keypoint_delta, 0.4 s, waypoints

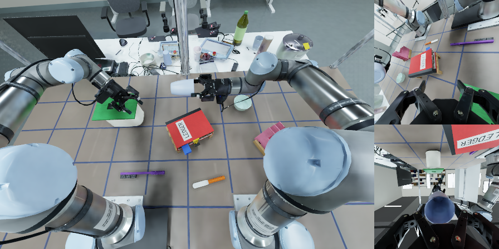R -3 478 408, -100 1 -2, 2 0 -100, 79. L -290 566 357, 58 75 -33, -81 49 -32, 88. Camera 810, -4 91 42, 100 5 0

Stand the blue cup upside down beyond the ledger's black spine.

R500500500501500460499500540 L591488493627377451537384564
